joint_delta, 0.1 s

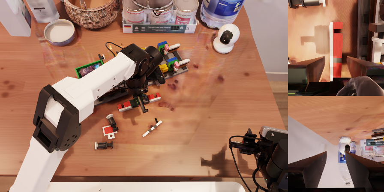R joints -9 23 25 -37 2 0, 212 -334 149, 80 -13 -58, 17 99 0, 32. L joints -41 135 119 -73 -1 30, 356 14 48, 2 1 -100, 93 36 2, 39. Camera 3 -4 784, 45 -2 -90, 2 -100 3

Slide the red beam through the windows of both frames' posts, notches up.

R500500500500500500499 L499504494510502504501
